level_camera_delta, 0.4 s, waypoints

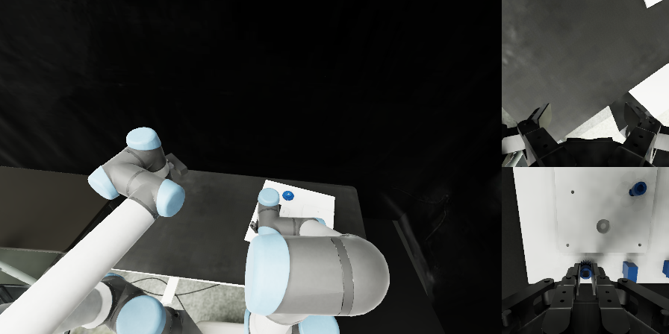R 83 925 483, 0 100 -1, 95 0 -30, 13. L -273 657 472, 0 100 3, 71 2 -70, 85. Camera 964, 2 71 70, 100 -3 0

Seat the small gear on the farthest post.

R512466497500500500514 L500500500
